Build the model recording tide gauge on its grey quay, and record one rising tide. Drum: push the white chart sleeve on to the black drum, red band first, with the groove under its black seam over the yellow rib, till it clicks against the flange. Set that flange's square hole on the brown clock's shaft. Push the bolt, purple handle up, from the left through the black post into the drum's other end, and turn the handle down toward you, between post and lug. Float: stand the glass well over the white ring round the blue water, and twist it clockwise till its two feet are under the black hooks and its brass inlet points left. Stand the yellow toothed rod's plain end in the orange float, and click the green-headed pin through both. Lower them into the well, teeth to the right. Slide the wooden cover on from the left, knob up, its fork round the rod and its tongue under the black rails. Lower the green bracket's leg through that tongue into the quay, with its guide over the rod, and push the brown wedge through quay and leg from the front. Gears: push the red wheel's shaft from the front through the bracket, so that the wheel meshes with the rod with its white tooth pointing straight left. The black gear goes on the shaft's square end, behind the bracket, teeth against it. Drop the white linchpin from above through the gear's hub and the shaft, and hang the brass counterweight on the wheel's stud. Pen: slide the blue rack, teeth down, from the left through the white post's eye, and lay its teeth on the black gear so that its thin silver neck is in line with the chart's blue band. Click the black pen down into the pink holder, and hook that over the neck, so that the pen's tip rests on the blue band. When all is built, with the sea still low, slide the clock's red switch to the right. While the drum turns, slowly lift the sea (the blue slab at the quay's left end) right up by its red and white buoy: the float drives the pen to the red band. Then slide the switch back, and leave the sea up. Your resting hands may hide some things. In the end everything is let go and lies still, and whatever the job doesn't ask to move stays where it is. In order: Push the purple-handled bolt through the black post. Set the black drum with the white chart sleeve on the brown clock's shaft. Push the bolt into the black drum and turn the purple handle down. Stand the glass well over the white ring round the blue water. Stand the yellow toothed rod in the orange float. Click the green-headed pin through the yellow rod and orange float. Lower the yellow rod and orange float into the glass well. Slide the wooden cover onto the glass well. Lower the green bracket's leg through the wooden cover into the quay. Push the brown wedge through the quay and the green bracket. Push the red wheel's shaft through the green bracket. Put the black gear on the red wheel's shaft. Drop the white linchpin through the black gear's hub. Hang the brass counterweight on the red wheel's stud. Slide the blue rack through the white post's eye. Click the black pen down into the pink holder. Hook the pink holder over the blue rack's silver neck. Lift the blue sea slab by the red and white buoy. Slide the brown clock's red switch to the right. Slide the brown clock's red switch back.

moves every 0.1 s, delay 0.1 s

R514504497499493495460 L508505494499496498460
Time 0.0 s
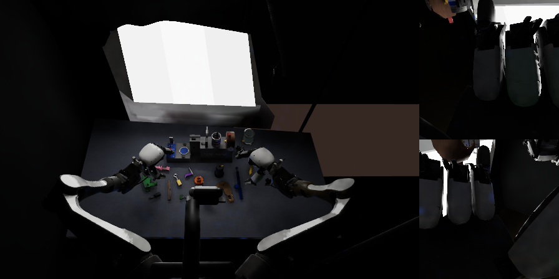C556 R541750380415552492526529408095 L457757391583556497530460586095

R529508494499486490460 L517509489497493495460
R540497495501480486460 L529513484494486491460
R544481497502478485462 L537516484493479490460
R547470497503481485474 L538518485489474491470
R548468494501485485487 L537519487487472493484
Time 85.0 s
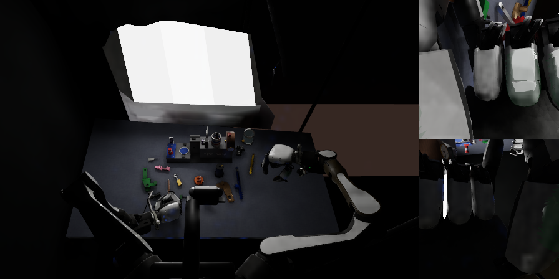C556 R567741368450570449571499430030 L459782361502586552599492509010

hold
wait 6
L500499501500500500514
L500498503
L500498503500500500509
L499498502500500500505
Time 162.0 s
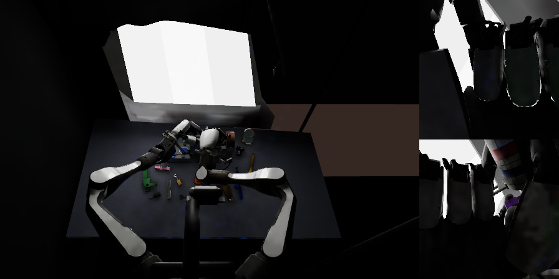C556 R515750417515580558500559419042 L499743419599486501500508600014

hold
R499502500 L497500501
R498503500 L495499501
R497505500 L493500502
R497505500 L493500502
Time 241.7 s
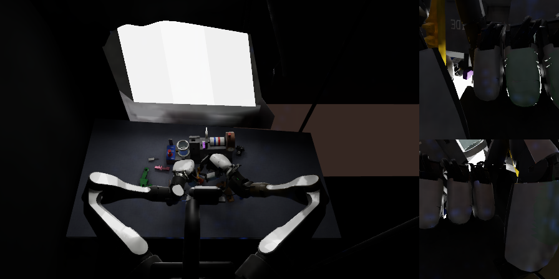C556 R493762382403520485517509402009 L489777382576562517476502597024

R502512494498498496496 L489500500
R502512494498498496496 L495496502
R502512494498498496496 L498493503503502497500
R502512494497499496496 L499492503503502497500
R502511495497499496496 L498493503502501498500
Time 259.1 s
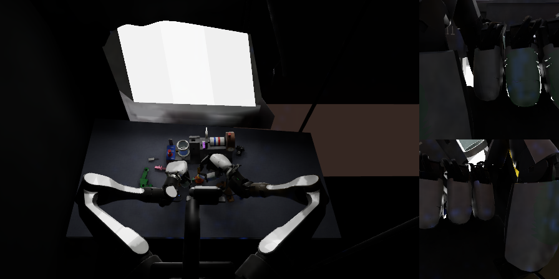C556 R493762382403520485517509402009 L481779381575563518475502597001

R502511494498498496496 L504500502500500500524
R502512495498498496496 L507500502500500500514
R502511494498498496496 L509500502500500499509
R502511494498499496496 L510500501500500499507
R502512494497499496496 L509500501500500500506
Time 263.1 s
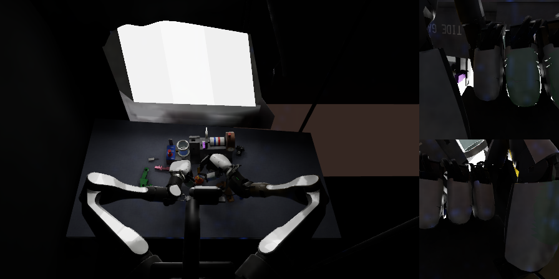C556 R493762382403520485517509402008 L485779382575563518475503597019

R502511494498498496496 L505501501
R502511494498498496496 L505501501
R502511495498498496496 L505501502
R502511495497499496496 L504501502
R502511495497499496496 L504501501
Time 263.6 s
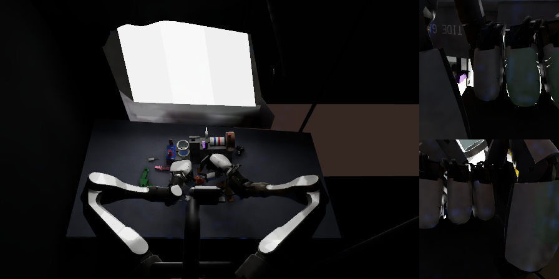C556 R493762382403520485517509402008 L486779382575564519474502597019

R502511494498498496496 L500500500
R502511494498498496496
R502511494498498496496
R502511495498498496496
R502511495498499497496
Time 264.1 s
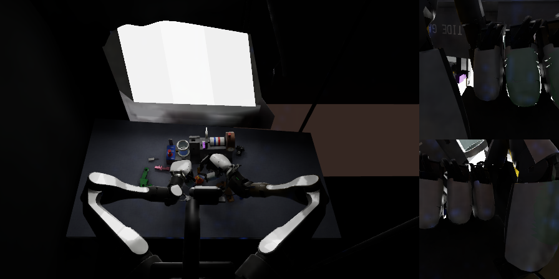C556 R493762382403520485517509402008 L486779382575564519474502597018

R502509496497499497496 L499501501500500501490
R502506496498498496496 L497501501
R503503498498498496496 L495501502
R502504497498499497496 L496501502
R502504497498499497496 L497502501
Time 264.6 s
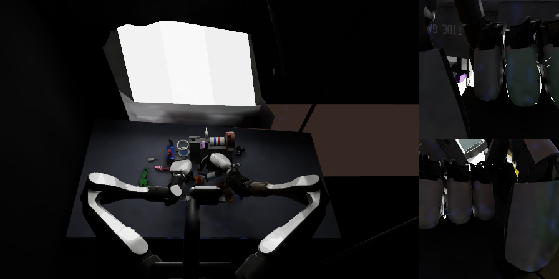C556 R493762382404521484518508402008 L486779382575564518475502597018

R502504497 L498502500
R502504497 L498501500
R501504497 L498501500
R501504497 L498501500
R501504497
R501504497
R501504497
R501501499
R500498500
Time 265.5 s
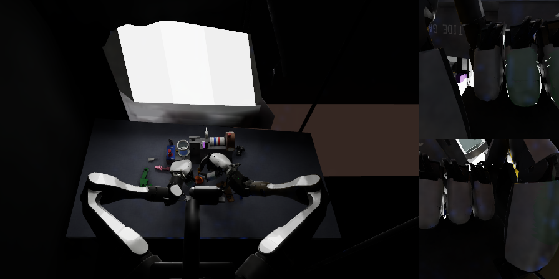C556 R493762382404522484518507402008 L486779382575563518475502597018

hold
hold
hold
hold
R499498500
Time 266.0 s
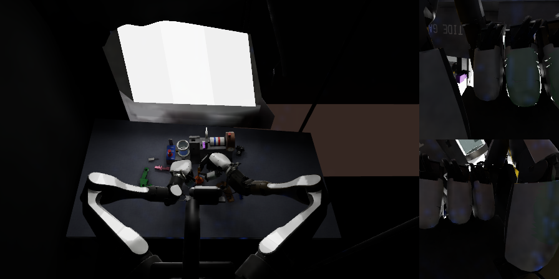C556 R493762382404524483519505402008 L486779382575563518475502597018

R498496500
R499496500
R499497501
R499497501
R499497501
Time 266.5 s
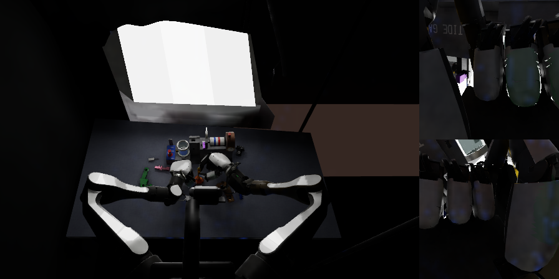C556 R493762382405525483519505402008 L486779382575563518475502597018

R499497501
R499497501
R499497501
R499498501
R499498501
R499498501
R499498501
R499498501
R500498501
R500498501
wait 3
L503500500
L506499500
L506499500
L505499501
L505499501
L506499501
L507499501
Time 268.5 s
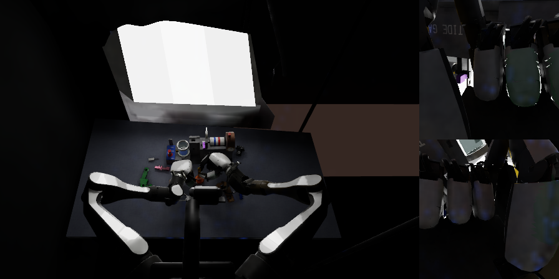C556 R494762382405525483519505402008 L486779382574564519474502597018

L506499501
L505500500
L504500499
L504500499
L504499500
L504500500
L503500499
L503500499
L502500499
L502500499
L502500499
L502500499
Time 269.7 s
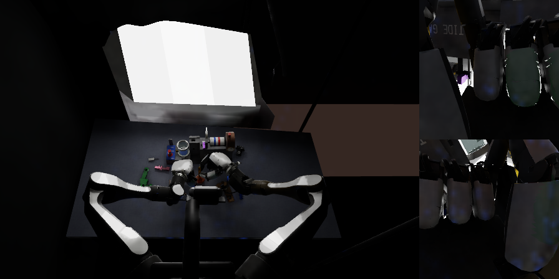C556 R494762383405526484518505402008 L487779383574564519474501596018

hold
L500500500
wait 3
R500504498
R500507497
R499506498
R500508497 L498500500
R501510496 L498499501
R502510496 L500499500
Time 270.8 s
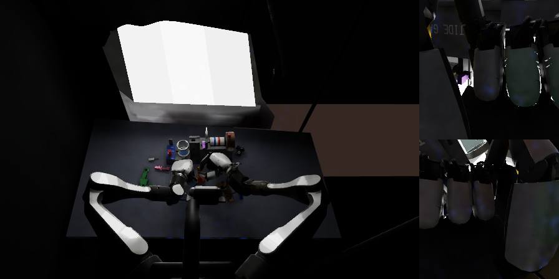C556 R493762383404523484517506402008 L487779383574564519474502597018

R502509497 L501499499
R502509497 L502499500
R502509496 L503498500
R502509496 L504498500
R502509497 L505498500
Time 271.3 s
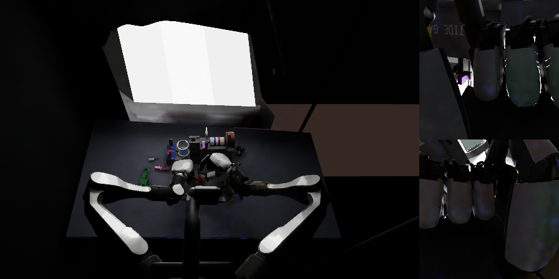C556 R493762383404522485517506402008 L487779383574565519474502596018

R502509497 L505499499
R501509497 L505499500
R501508496 L505499500
R501508495 L504499499
R501508496 L505499499
R501509496 L505499499
R501508496 L504499499
R501508496 L504499499
R503508497 L499500500500500499508
R505508498 L495501501
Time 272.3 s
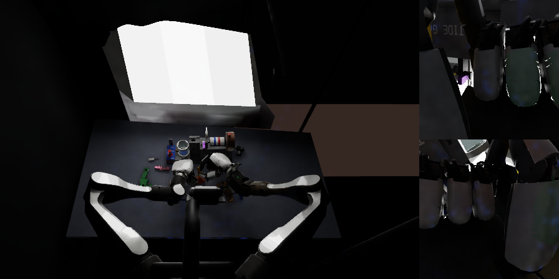C556 R493762383404522485517507402008 L487779383574565520473502596018

R505508498 L495501501500500500516
R505508498 L496500501500500501516
R504508498 L492499500501500501508
R504508498 L487499499501500501506
R504508498 L487500500500499501505
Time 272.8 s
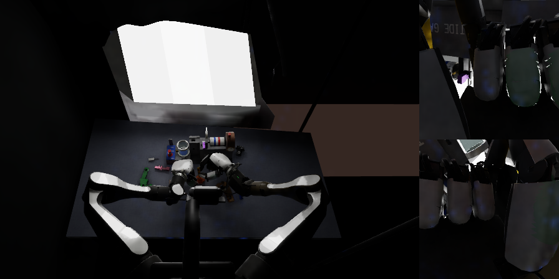C556 R493762382404521484518506402008 L487779383575563518475502597023

R504508498 L486500500
R504507498 L485500500
R504507498 L484501500
R505507499 L484501500
R504506499 L490500502501499502474
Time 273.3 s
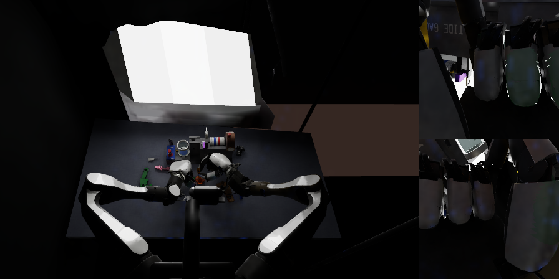C556 R493762382404521484518506402008 L485779381576562517476504597024

R504506499 L495499504502499502474
R504507499 L497499504502498502485
R504507499 L496499503
R504506499 L495499503
R504506499 L494499503
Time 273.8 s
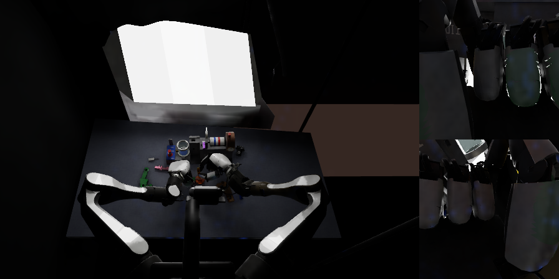C556 R493762382404521484518506402008 L484779382576563518475503597000

R504507499 L494499504
R504506499 L494499504
R504506499 L495499503
R504507499 L496499502
R504506499 L498500501
R504506499
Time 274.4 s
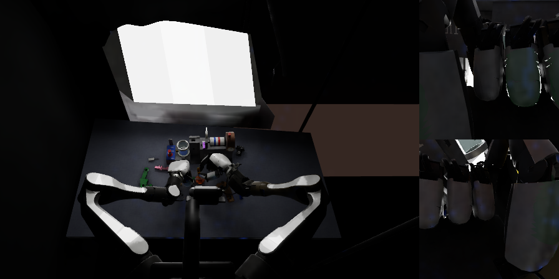C556 R493762382404521484518506402008 L484779382575563519474502597000

R504507499
R504507499
R504506499 L495500500500504500532
R504507499 L491501499500507500532
R504507499 L491502500500510501526
R504506499 L492504501500512502515
R504506499 L499503502500508501510
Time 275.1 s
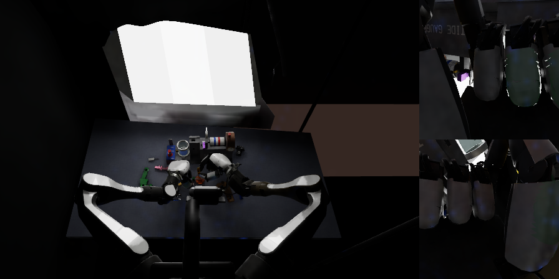C556 R493762382404521484518506402008 L483779381577563510486502599021

R504507499 L503503502499502500507
R504507499 L506502502499500500505
R504506499 L508501501
R504506499 L510501500
R504507499 L510501500
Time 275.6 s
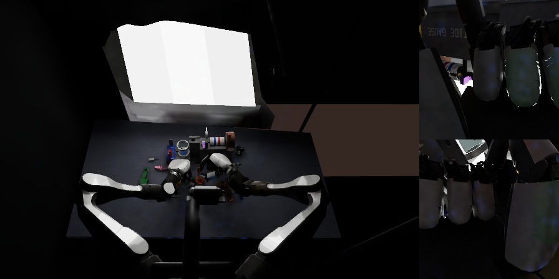C556 R493762382404521484518506402008 L484780382576564507489502599025

R504506499 L507501500
R504506499 L505500500500500499493
R504506499 L504500500500500499493
R504506499 L503500500500500500484
R504506499 L503500499500501500485
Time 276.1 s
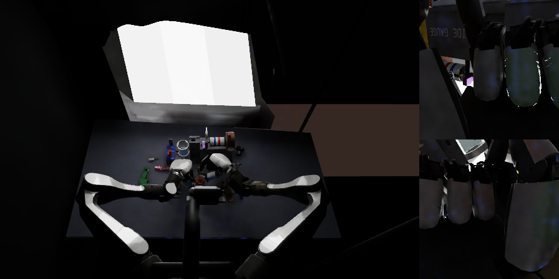C556 R493762382404521484518506402008 L485780383576564507489502599022

R504507499 L503500499500501499491
R504507499 L503500499
R504506499 L502500499
R504506499 L502500499
R504506499 L502500499
R504506499
R504507499
R504507499
R504506499 L499500500500500500519
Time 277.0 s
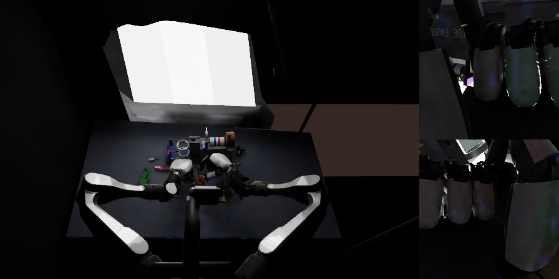C556 R493762382404522484518506402008 L485780383576564507489502599015

R503506499 L496499500500500500519
R504506499 L496499499500500500510
R504506499 L495500500500499501507
R503507499 L496500501500499501506
R503506499 L496500502501499501505
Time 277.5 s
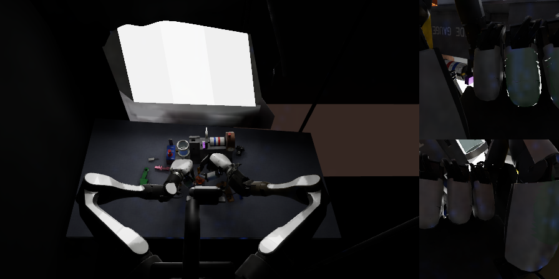C556 R493762382404522484518506402008 L486780382577563506490502599022

R504506499 L495500502501499501505
R504507499 L494500502
R503506499 L495500501
R503506499 L497500501
R504506499
R504506499
R504506499 L503501500
R503506499 L506501500
R503506499 L505501500
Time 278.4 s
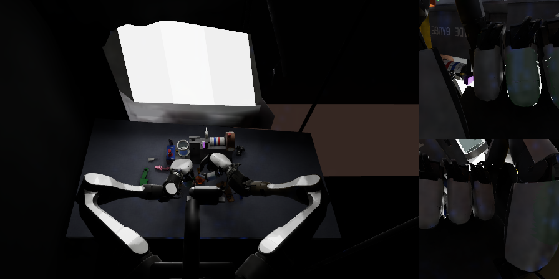C556 R493762382404522484518506402008 L486780383577563507489502599024

R504506499 L504500500499500500487
R504506499 L503500500500500500487
R504506499 L502500501500500500479
R503506499 L502500500500501500483
R504507499 L502500501500500499488
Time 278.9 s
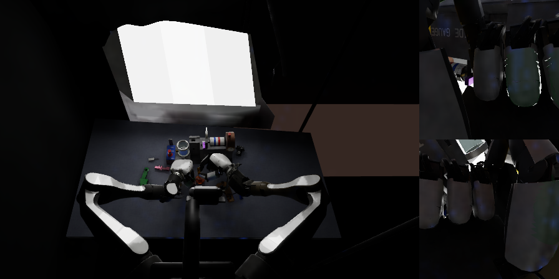C556 R493762382404522484518506402008 L486780382576564507489502599017

R504507499 L501500501500500500488
R503506499 L501500500500500500488
R503506499
R504506499
R504507499
R503506499
R503506499
R503506499
R503506499
R503506498
R503506498 L497500500
R503506499 L493501500
R503506499 L490501499
R503506499 L487500499
R503506499 L486500499
R503507498 L484501498
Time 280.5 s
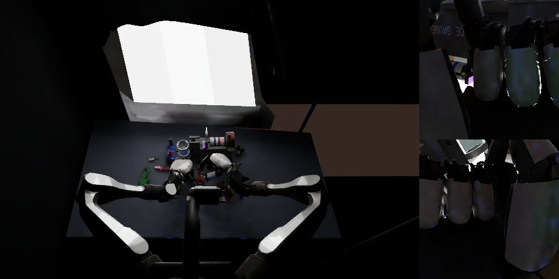C556 R493762382404522484518506402008 L486780382578562507490502600015

R503507499 L483501498499499502490
R503506499 L488500499500500502490
R503506499 L490499500500500501490
R504506499 L490500499
R503506498 L488500499
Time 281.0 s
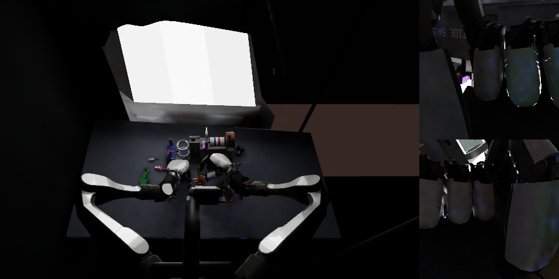C556 R493762382404522484518506402008 L482781382577563506490503599014

R503506499 L490500499
R503506499 L494499499
R503506498 L496499499
R503506498 L497499499
R503506499 L496499499
R503506499 L497499499
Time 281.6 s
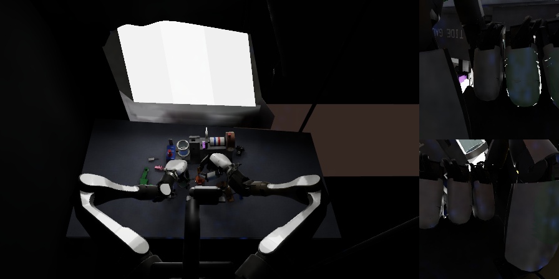C556 R493762382404522484518506402008 L480781382577563506490503599014

R503507499 L497500500
R503506499
R503506499
R503506499
R503506499
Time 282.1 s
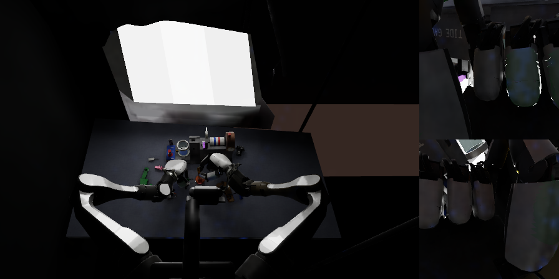C556 R493762382404522484518506402008 L479780382577564506490503599014

R504506499
R504506499 L502501499507500500490
R503506499 L504501498513500501490
R503506499 L503504496515500502490
R504506499 L505505493514501501490
R503506498 L504505494508501500514
R503506499 L503508494500500499510
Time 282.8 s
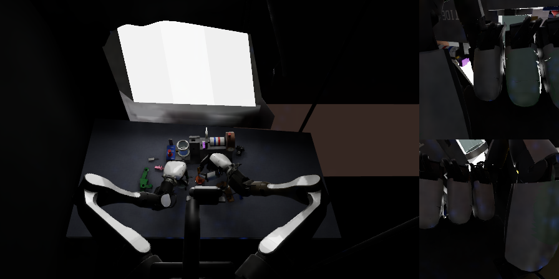C556 R493762382404522484518506402008 L478778384575562522490478597014

R503506499 L502509494497500499506
R503506499 L502510494496500500500
R503506499 L502510494496500500500
R503506499 L502510494496500499500
R503506499 L502510494496500499516
